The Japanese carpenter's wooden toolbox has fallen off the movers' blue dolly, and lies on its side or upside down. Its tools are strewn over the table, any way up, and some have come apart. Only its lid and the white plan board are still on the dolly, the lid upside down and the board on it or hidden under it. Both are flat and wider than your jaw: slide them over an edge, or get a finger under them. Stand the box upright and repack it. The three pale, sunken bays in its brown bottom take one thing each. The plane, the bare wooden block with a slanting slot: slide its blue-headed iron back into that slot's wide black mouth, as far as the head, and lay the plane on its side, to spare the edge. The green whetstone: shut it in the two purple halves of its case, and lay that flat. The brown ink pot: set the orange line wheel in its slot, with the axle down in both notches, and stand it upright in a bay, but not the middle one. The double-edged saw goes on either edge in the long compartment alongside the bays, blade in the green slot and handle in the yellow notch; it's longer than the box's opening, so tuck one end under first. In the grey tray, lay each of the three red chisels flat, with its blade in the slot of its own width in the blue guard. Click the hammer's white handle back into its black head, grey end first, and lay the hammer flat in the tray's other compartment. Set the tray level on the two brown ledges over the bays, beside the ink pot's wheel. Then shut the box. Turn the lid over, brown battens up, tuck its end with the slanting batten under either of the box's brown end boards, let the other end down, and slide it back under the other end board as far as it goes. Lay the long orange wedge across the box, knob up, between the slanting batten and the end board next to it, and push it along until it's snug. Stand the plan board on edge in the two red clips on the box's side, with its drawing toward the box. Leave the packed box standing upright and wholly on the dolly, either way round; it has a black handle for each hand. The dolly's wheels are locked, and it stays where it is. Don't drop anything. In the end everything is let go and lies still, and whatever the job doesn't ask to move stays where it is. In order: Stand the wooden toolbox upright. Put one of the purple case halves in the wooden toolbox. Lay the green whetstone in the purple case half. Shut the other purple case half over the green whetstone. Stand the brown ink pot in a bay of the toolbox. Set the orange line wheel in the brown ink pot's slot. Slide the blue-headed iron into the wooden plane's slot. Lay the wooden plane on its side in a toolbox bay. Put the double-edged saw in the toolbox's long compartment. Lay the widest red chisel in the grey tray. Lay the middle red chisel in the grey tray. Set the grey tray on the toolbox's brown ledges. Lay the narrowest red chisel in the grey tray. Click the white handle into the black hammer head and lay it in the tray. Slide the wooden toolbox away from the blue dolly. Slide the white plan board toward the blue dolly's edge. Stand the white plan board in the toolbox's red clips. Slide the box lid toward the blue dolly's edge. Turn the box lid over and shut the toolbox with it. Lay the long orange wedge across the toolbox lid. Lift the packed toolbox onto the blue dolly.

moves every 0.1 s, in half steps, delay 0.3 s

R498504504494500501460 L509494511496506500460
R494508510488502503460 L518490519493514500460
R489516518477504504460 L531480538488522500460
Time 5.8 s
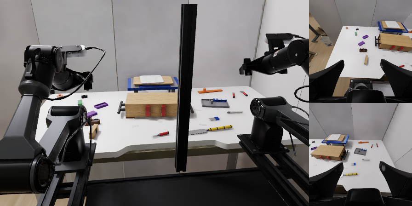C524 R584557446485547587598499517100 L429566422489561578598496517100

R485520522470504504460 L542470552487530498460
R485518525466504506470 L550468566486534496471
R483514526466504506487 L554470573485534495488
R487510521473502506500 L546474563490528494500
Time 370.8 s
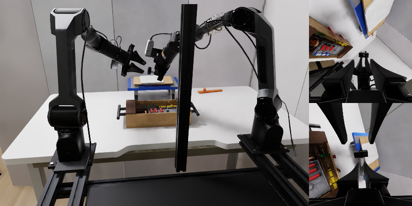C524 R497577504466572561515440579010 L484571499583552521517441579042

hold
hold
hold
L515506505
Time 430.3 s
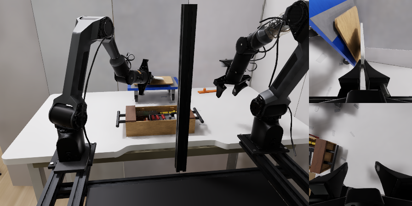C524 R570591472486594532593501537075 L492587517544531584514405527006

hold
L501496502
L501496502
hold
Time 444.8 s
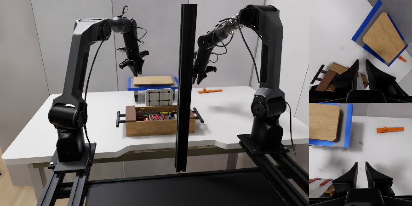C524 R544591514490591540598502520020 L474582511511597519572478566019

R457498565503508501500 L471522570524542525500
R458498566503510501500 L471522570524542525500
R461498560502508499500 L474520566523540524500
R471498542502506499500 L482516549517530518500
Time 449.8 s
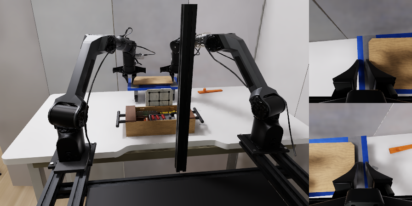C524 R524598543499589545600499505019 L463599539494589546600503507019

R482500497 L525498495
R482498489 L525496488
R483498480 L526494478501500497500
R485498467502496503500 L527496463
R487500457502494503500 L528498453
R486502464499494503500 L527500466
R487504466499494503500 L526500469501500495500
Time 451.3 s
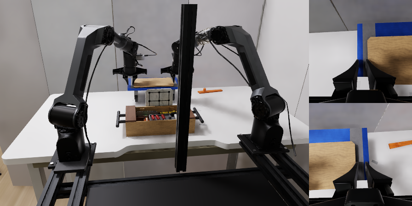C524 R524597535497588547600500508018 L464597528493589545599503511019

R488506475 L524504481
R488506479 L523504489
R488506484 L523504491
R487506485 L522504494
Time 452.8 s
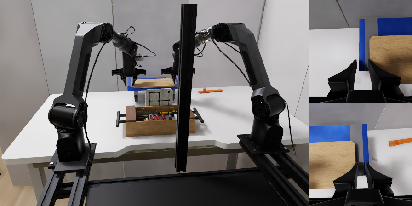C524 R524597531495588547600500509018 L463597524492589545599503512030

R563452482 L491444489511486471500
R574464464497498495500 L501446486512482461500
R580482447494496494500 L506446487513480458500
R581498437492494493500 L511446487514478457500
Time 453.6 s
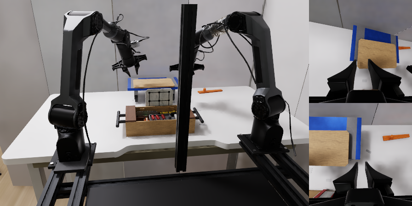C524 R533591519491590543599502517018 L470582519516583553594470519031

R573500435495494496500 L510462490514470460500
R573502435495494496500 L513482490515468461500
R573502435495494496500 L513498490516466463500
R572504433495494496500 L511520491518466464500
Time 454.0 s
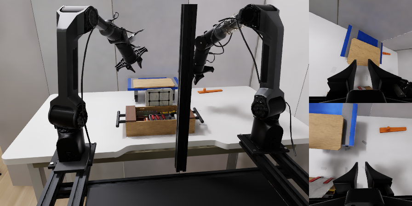C524 R542591508489591541597502522018 L475575516527574561581448528031

R571504431495494496500 L509534492519468466500
R570504429495494496500 L509540492521472465500
R570504429495494496500 L510544494520472463500
R568506430495494496500 L511550491518476459500
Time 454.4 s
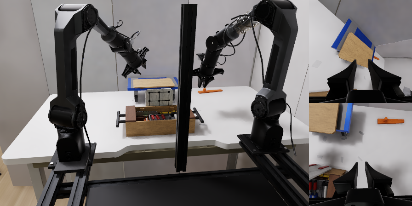C524 R551591497488592538596501528018 L481578512530564571561430537031

R565506432494494497500 L511548491518482459500
R552506449495496496500 L502530496514488473500
R547506454494496497500 L501524497512492477500
R546506455493498495500 L499520498511496480500
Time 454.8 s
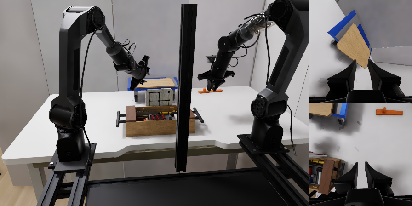C524 R559591486486592536595501532018 L486586510532550581538415537031

R545508453493498495500 L499524498510496478500
R537508460493500495500 L496520498507498484500
R533508465494500497500 L492518502506498490500
R529508470494500497500 L488516507506498494500
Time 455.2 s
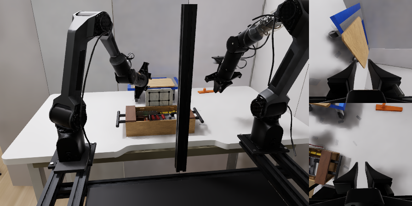C524 R564590480485592535593501536018 L489591509535539585523408533031

R528508472494500497500 L486518508504498495500
R528508472494502497500 L486518508
R528508472494502497500 L484518509503498498500
R526508473494502497500 L484516512503496498500
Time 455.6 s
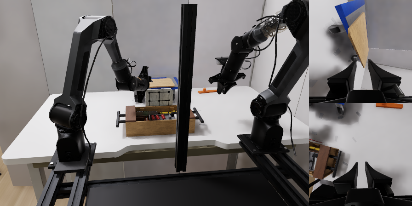C524 R566590477485593535593501538018 L490594509537535586515406531031

R524508474492502498500 L484512512505496497500
R522508478494502497500 L484504512
R519508482494502497500 L483498510
R516508484494502497500 L483496510
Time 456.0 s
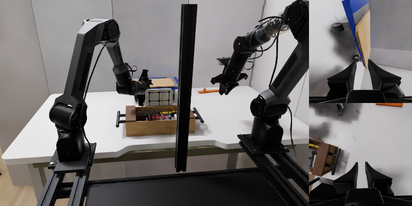C524 R568590475485593534592501538018 L491598509538534586513406531031

R517508486494502497500 L483494510
R517508486495504499500 L483496510
R517508486495504499500 L483496510
R514506488 L486496508
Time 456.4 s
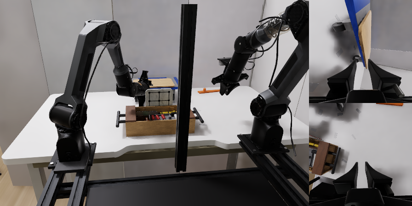C524 R568590474485593534592501539018 L491599509538532587512405530031

R507504492 L490498506
R504502495 L495500503
hold
hold
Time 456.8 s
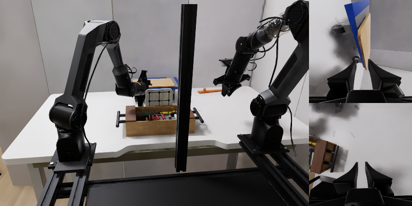C524 R570591473486594532593501538018 L490598510537532587511405530031

hold
hold
L501502502
L502504503498500501500
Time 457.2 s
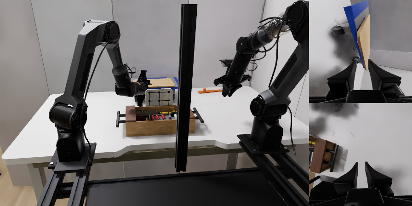C524 R570591472486594532593501537018 L489598510537531587512405529031

L501504513
L498502520
L498504524
L498508524
L497508523
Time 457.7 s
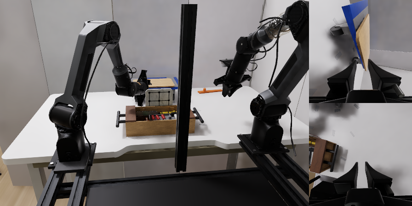C524 R570591472486594532593501537018 L489598512537531588512405528031

L496510521
L497508515
L499510510
L500508504
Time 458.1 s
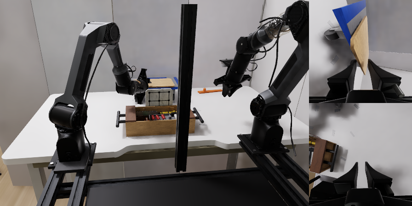C524 R570591472486594532593501537018 L489598516537530588513405527031

L500508500
L500508500
L502508499
L501498497
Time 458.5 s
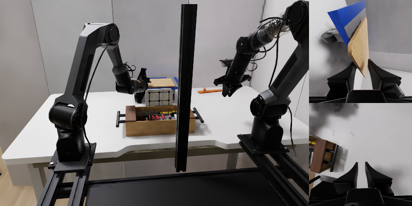C524 R570591472486594532593501537018 L489598518537530588513405528031

L500486496
L500470493
L500454493
L500466493
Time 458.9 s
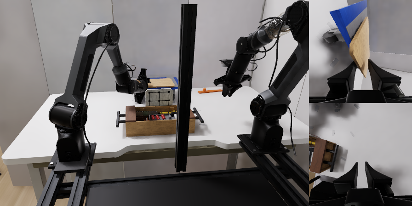C524 R570591472486594532593501537018 L488599518537532587513405529031

L500480493
L499492494
L500494496
L500492496
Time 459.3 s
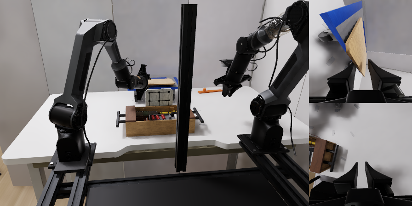C524 R570591472486594532593501537018 L489594518537532587513405530031

L500492496
L500492496
L501494497
hold
hold
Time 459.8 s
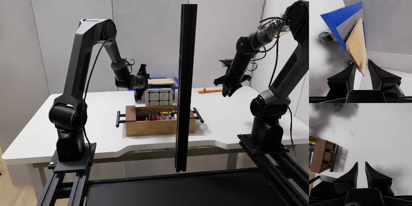C524 R570591472486594532593501537018 L488593517537533587513405530031

hold
L502490499500502500469
L501482497500502500469
L499474498500502500484
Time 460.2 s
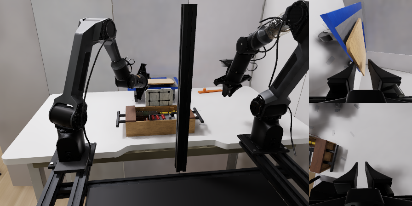C524 R570591472486594532593501537018 L488593517537532587513405530031

L497482495497502502494
L496490493495502503495
L497484495497502502495
L498486497
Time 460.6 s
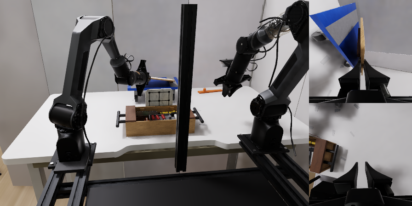C524 R570591472486594532593501537018 L488588517537530588511405528006

L500490500
L501492502
L499492503
L499492503
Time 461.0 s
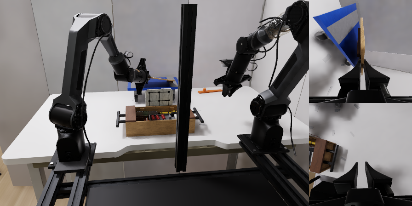C524 R570591472486594532593501537018 L488587516537534586512406531006

L499492503
L501494502
L499494503
L499494503
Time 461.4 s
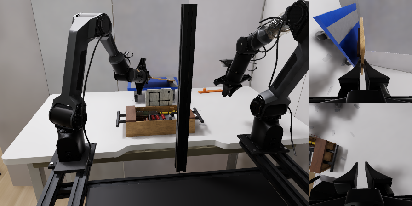C524 R570591472486594532593501537018 L488586516538534586513406531006

L499494503
L499496503
L499496503
L499496503
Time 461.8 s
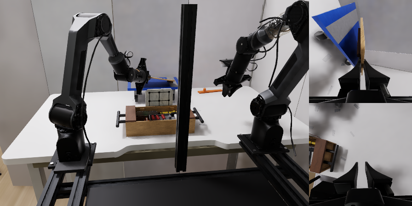C524 R570591472486594532593501537018 L488586516538533586513406531006

L501496502
L501496502
L501496502
L501496502
L501496502
hold
R496498500498502501509 L498474501
R491496501497504502509 L497454502503500501495
R486492499493508504505 L492440493508508509495
R482490501492512507500 L488440484512516516495
R479486503491514508500 L485448470516524528495
R476486502489516509500 L481458460516528532495
R475486501489518509500 L479470452515528538495
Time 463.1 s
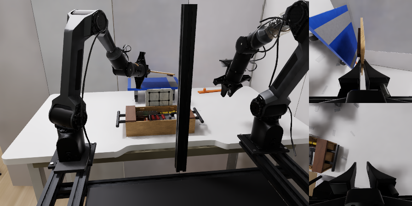C524 R570591472486594530594503535027 L488577516540529587514404526006

R473486502488520511500 L477476449514528540495
R473488502488520511500 L473484446514526540495
R473488502487520510500 L471490445512526541495
R475486501487520510500 L469498446512524544495
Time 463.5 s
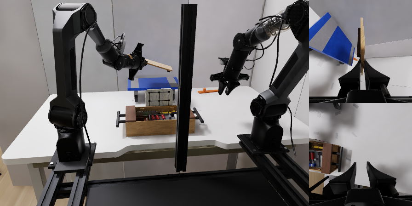C524 R567589471484595527596509526027 L485566511549525584532406510006

R475486501487520510500 L467504447512520544495
R475486501487518510500 L469510455513518546495
R472486500487518510500 L472514463514516548495
R472486500487518510500 L482518478515514547495
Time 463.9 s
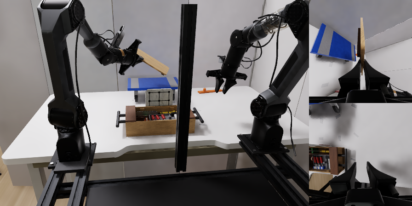C524 R563587471482596523598515515027 L480560502556527578552415492006

R472488500487518510500 L490520490518514547495
R474488499487518510500 L496520500522512545495
R472486500489520509500 L497518506522512545495
R472486500489520509500 L500514512523510544495
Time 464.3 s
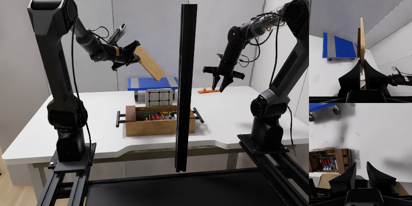C524 R559585471479596519598521504027 L478559497558532575568431476006

R473486502487520510500 L503514512523512544495
R475486501487518510500 L504516514523512544495
R474486499487518510500 L504518514523512544495
R472486500487518510500 L504522514522512545495
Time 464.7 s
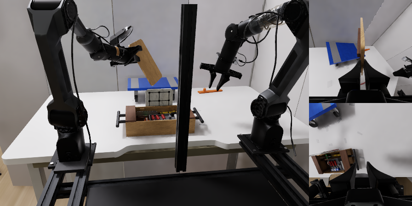C524 R556583470476596516596526492027 L478559497557534575579453461006

R472488500487518510500 L504522514522512545495
R479492500491512508500 L500520512514506531495
R481492499492512507500 L500520512513506530495
R481490499491512505500 L502520511512506528495
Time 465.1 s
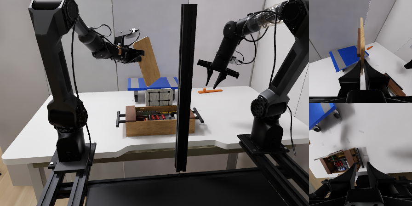C524 R552581470472595513593530481027 L480559498556535575583478448006

R481490499491512505500 L501518513512506528495
R481490499490512506500 L501518513513506530495
R479490500491512508500 L500518512513506530495
R479492500491512508500 L502520511513506530495
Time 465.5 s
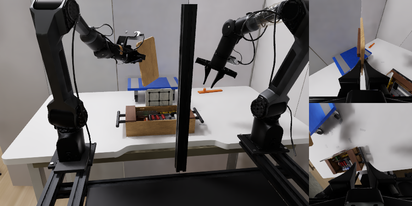C524 R550580470470595512591532473027 L481559499556536575581497441006

R485494502493508504500 L499520510506504522495
R489496502 L498520508501500513495
R494498501 L495518507497496506495
R494498501 L494518506496496505495
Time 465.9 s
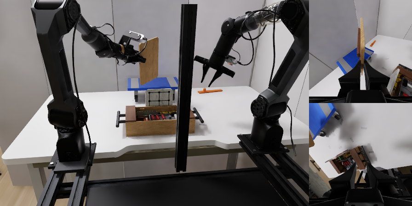C524 R548578470467594511587535466027 L482559500556536575576514437006

R494498501 L494518506495494503495
R495498503 L494518506494494501495
L494516506495496503495
L498510504
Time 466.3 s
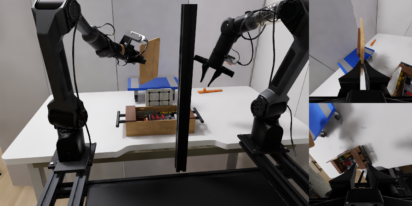C524 R547578470467594510587535464027 L482559500555537575575518436006

L499504503
hold
hold
hold
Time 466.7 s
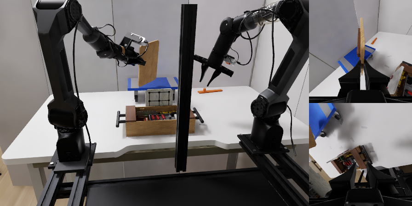C524 R547578470467594509587534464027 L481561501553539575576517437006

R493496500498506504500 L504500502507506512495
R485492497494510506500 L506500503517512525495
R479490496491516508500 L508500507524516537495
R477488497489518509500 L508500507527518542495
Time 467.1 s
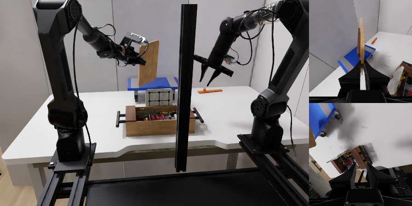C524 R547578470467594509587534464027 L481561501553539575576518437006

R477488497490518510500 L509500508527518542495
R477486497490518510500 L508500507526518541495
R477486497488518511500 L508502507527518542495
R477486497487518510500 L507502508527520542495
